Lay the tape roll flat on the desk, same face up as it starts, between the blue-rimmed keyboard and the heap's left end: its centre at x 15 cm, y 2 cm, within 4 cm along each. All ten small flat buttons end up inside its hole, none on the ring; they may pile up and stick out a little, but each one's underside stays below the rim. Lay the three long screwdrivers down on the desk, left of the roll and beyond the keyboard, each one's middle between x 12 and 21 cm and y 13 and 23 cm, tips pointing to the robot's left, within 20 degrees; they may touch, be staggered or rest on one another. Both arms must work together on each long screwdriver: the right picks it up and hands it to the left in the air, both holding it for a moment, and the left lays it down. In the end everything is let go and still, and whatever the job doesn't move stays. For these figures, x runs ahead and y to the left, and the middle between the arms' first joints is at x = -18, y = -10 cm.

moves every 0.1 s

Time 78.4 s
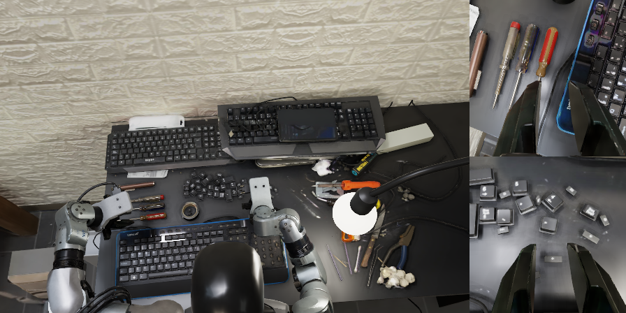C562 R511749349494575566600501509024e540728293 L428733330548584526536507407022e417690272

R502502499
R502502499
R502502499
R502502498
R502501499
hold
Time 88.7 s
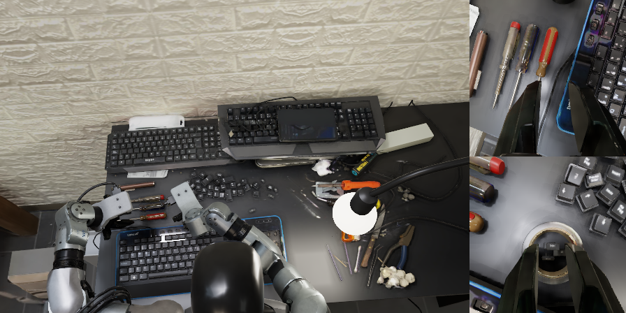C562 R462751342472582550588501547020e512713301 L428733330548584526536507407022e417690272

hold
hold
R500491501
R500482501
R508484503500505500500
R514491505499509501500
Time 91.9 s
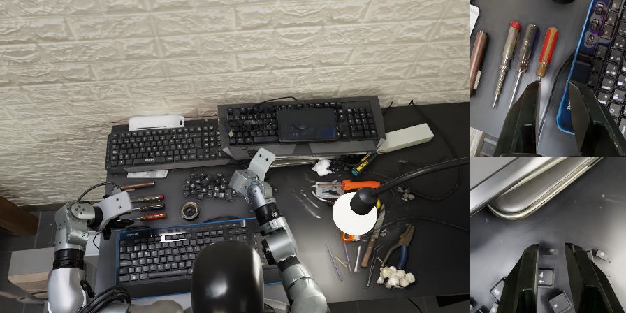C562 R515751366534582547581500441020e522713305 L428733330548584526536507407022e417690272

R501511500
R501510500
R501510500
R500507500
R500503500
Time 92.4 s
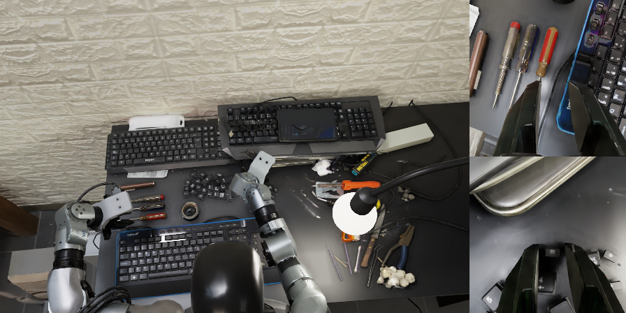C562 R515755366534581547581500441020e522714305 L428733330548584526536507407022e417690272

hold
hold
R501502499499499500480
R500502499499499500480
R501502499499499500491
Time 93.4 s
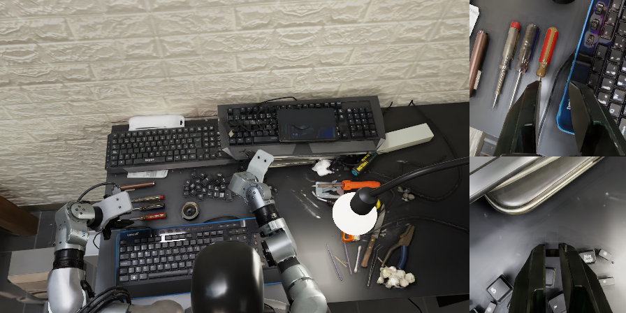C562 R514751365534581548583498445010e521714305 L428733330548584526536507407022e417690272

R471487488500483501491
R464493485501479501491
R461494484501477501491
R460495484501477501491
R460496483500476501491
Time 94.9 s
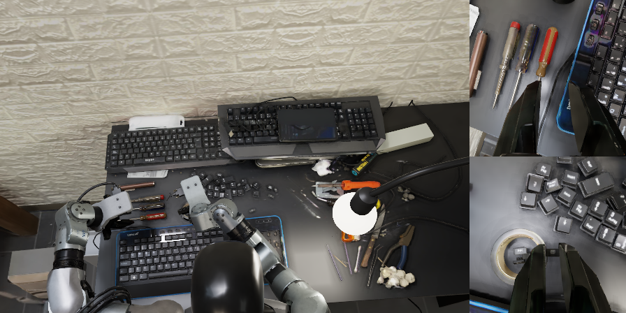C562 R468748346480581555594500535010e512716299 L428733330548584526536507407022e417690272

R478501488499488500491
R483501491499490500491
R490501494499494500491
R495501497500497500491
R498500498
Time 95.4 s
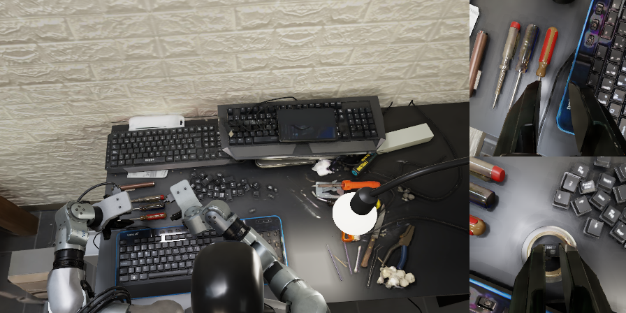C562 R462748343473582551588500547010e510713300 L428733330548584526536507407022e417690272

R498500499
R499499499
hold
R500505498
R500511496
R500509497500500501514
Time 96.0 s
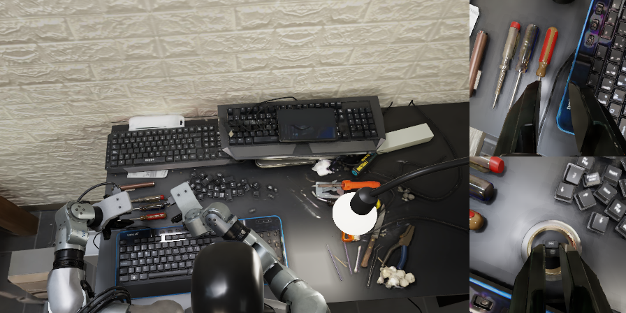C562 R462750342473582551588499547010e510714299 L428733330548584526536507407022e417690272

R499503499500500501506
hold
hold
hold
hold
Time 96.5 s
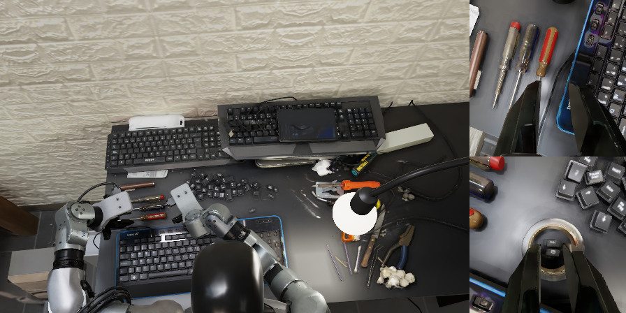C562 R462751342473582551588500548016e510715299 L428733330548584526536507407022e417690272

hold
R500490500
R500480500
R511483502501505501511
R519491502501509502511
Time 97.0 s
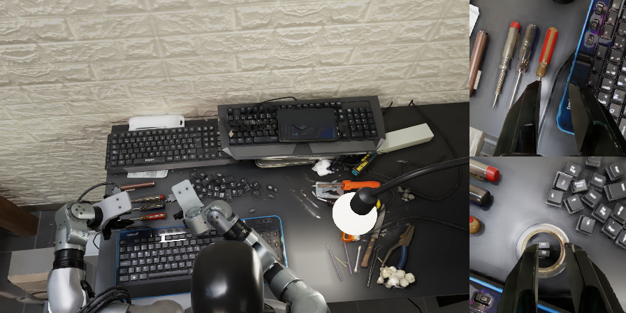C562 R465747343475581553590499544023e510715299 L428733330548584526536507407022e417690272

R532496505503515502507
R541495509505519501500
R546495510506521501500
R546494511506522501500
R546494511506522501500
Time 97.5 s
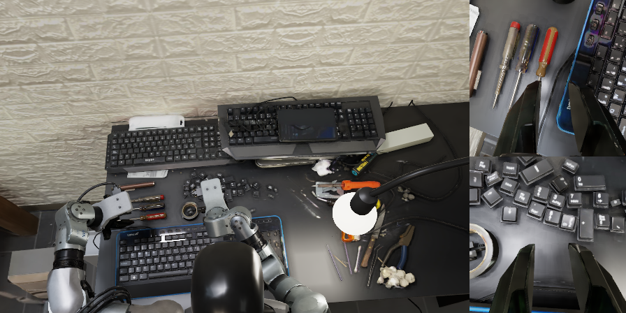C562 R483747346493577563599497515026e516724294 L428733330548584526536507407022e417690272

R546495511506522501500
R547496511506522501500
R548496510506522500500e506510490
R549497510506523500500e506509491
R550498510506523499500
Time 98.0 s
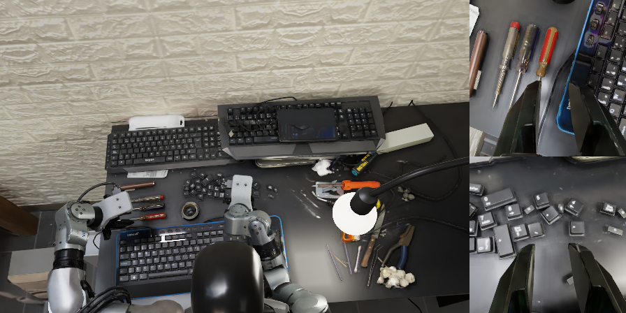C562 R501746350511573567599499485026e519729290 L428733330548584526536507407022e417690272

R546498510506521499500
R542498509506520500500
R534500506504516500500
R529502505503513500500e501503496
R516502503502508500500e500502497 Le500500499
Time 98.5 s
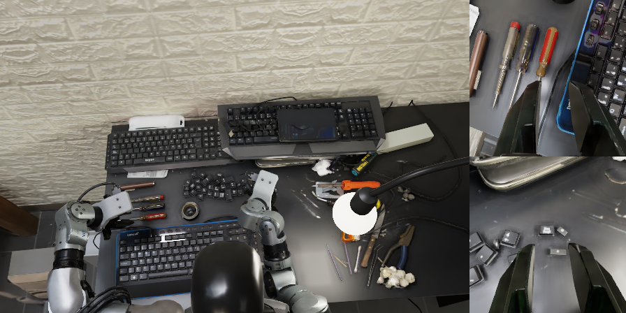C562 R518746354530568566591500459026e523730290 L428733330548584526536507407022e417690272

R510507501501504499500
R502513500
R500512499
R499506499
hold
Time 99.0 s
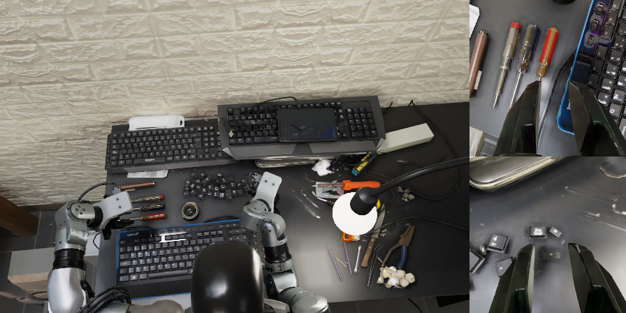C562 R521749354532568566589501455026e524732288 L428733330548584526536508407022e417690272

hold
hold
hold
hold
hold
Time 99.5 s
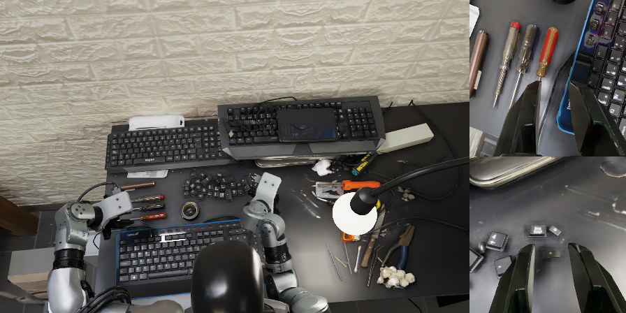C562 R521749354533568566590500455026e524732288 L428733330548584526536508407022e417690272

hold
hold
R500504500
R500508500
R500510500
R499511500
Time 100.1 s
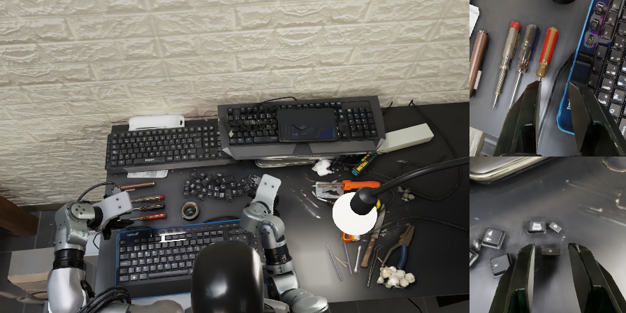C562 R521751353533568566590500456026e525732287 L428733330548584526536508407022e417690272

R499511500
R500510500
R500506501
R500503501
hold
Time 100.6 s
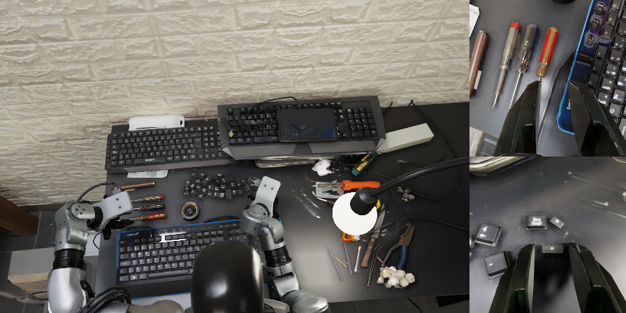C562 R521755354533568566589500455026e525733286 L428733330548584526536508407022e417690272

hold
R500501500500500500474
R500501499500500500474
R500501499499500500485
R500501499499500500485
R500501499499500500485
Re499500500 Le500500499
R496489499499498500490
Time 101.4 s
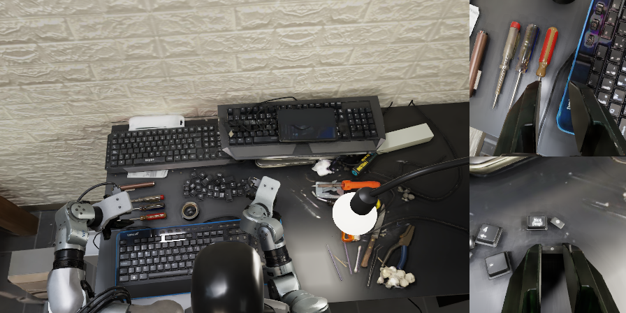C562 R521755354533567566589500455016e525733286 L428733330548584526536507407022e417690272

R493478498499496500490
R483478497500489500490
R472487495499481501490
R466495494499477501490
R462496494499475501490
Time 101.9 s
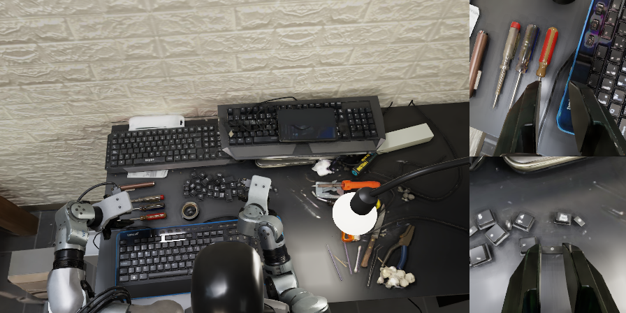C562 R513749352520568570597498474016e524732288 L428733330548584526536508407022e417690272

R461496493500474501490
R461496493499474500490
R458496492499475500490
R456497491497475500490
R451500489495475500490
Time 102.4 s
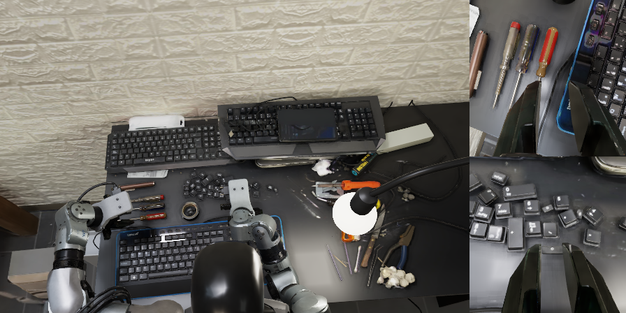C562 R499748350498569573600496506016e524731290 L428733330548584526536508407022e417690272

R446500488494475500490
R439501485492477500490
R435502483490479499490
R439503484489483499490
R448505486490487498490e477471513
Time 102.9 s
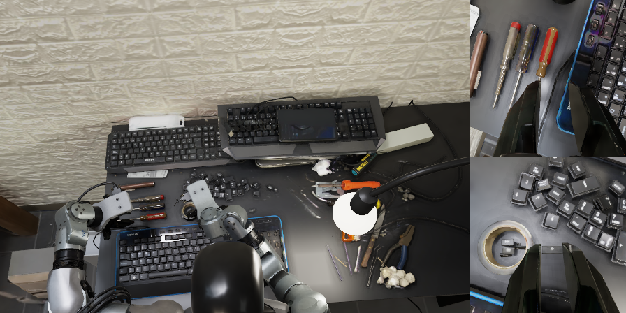C562 R470747345474576559591498542016e514721296 L428733330548584526536508407022e417690272

R464505490492492499490
R474505491493495499490
R483503492495497501490
R491501495497499502490
R496499498
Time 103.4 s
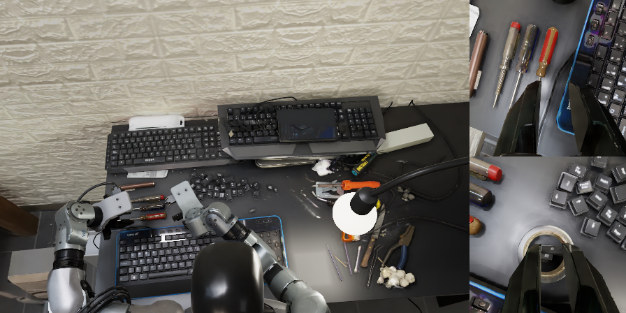C562 R463749343473580553588498547016e510715299 L428733330548584526536508407022e417690272

R496498499
R496497499
R497497499
R497497499
R497497499
R497497499
R497497499
R497497499
R497497499
R498498499
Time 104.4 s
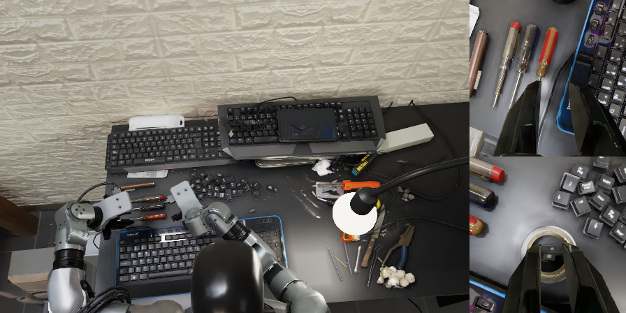C562 R462748343472580553588499547016e510715299 L428733330548584526536507407022e417690272

R498499499
hold
hold
R499503499
R500508498
R500507498500500500514
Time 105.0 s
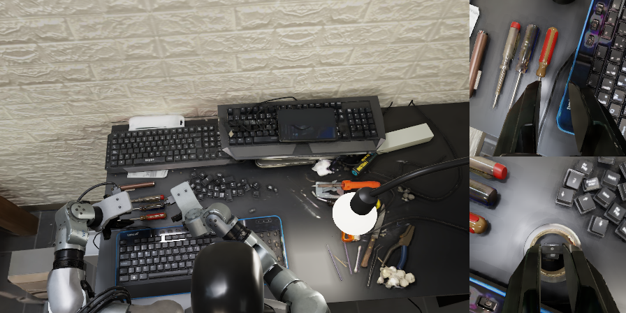C562 R462750342471581552588501547017e510715299 L428733330548584526536507407022e417690272

R500503499501500499506
hold
hold
R502501501
R502501501
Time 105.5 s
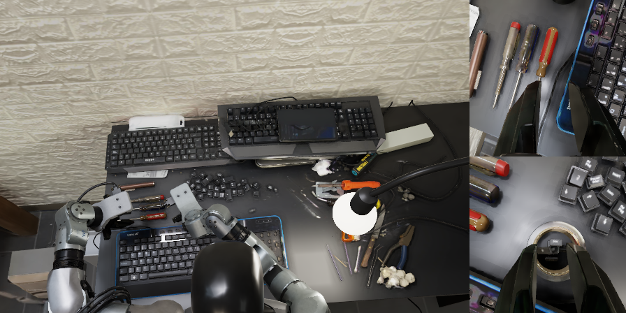C562 R461750342471581552588501547022e510716298 L428733330548584526536507407022e417690272

hold
R501493501
R501485501
R506487503500495498494
R510493505499490497494
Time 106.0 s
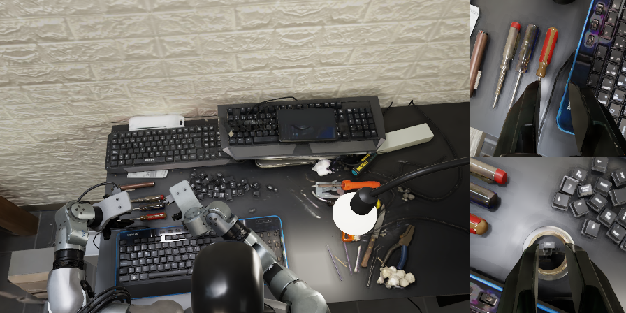C562 R463746343472580553587498549019e510714300 L428733330548584526536507407022e417690272

R517498509499484495500
R520499510499480493500
R523501511499478491500
R524501511499478491500
R526503512500479490500
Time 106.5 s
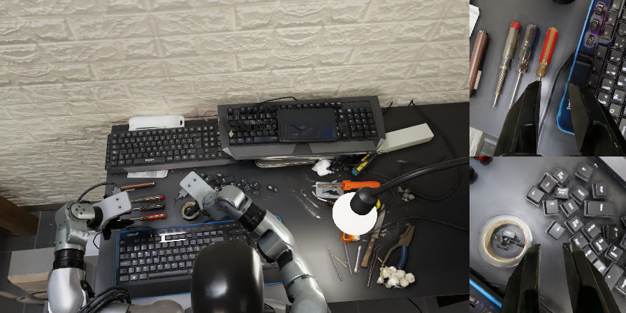C562 R472745348466584543569491572017e520706307 L428733330548584526536507407022e417690272

R527503513500479490500
R525501514501479491500
R526501516501479491500
R527501516501479491500
R528500518501479491500
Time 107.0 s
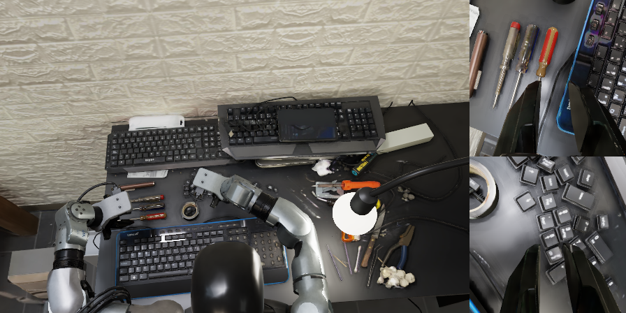C562 R481746353464588532542484589017e528697311 L428733330548584526536507407022e417690272

R530499520501480491500
R529497521502481491500
R529496521503482492500
R528495520503484492500
R525496519503487494500
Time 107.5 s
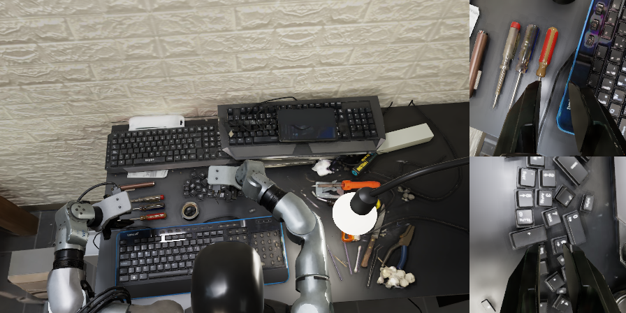C562 R491747358467592521510481598017e531694312 L428733330548584526536507407022e417690272

R522497517502489495500
R514503513502494497500
R510509509502498498500
R508506507
R507501506
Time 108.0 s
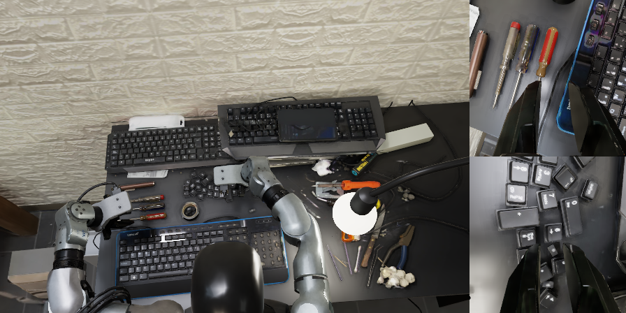C562 R495750361468593518497480598017e529696311 L428733330548584526536507407022e417690272

R506497507501503500500
R506497506501503500500
R507497506501503500500
R507496506501503500500
R507496506501503500500
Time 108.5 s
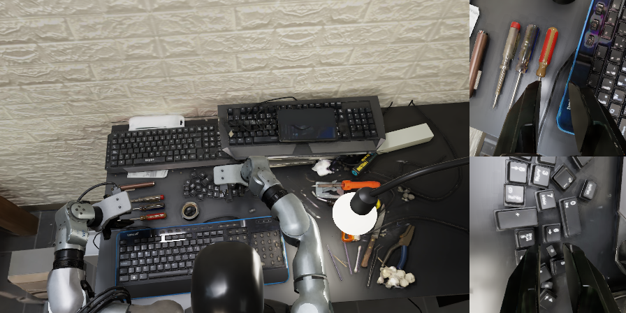C562 R495750361468593518497480598017e528696311 L428733330548584526536507407022e417690272

R507497506501503500500
R506497505501503500500
R506497505501503500500
R506497505501503500500
R507496506502503500500
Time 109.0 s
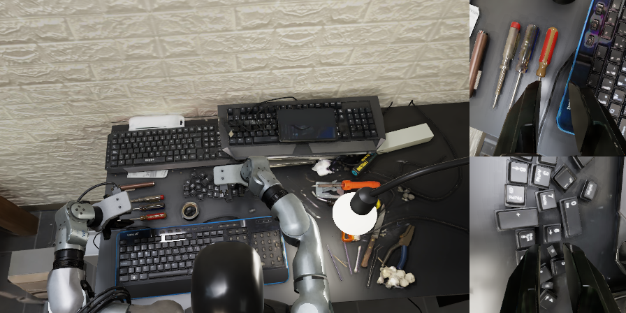C562 R495750361468593518497480598017e528696311 L428733330548584526536507407022e417690272

R507496506502503500500
R507497506501503500500
R506497506501503500500
R507497506501503500500
R507497505501503500500
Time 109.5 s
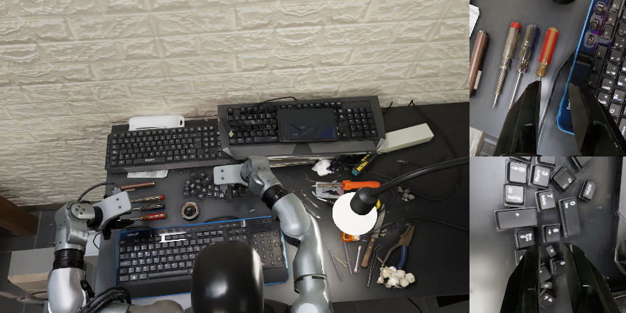C562 R495750361468593518497480598017e528696311 L428733330548584526536507407022e417690272

R507497505501503500500
R507497506501503500500
R507497506501503500500
R507497506501503500500
R506497505501503500500
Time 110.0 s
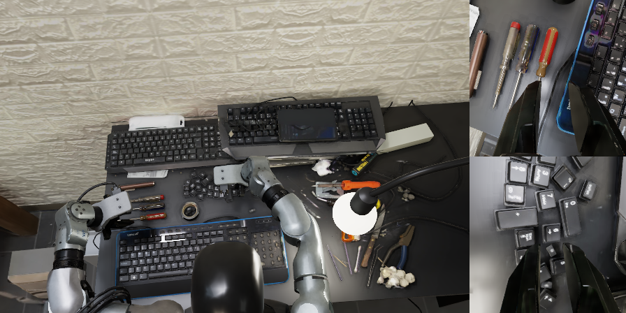C562 R495750361468593518497480598017e529696311 L428733330548584526536507407022e417690272

R506497505501503500500
R506497506501503500500
R507497506501503500500
R507497506501503500500
R507497505501503500500
R507497505501503500500
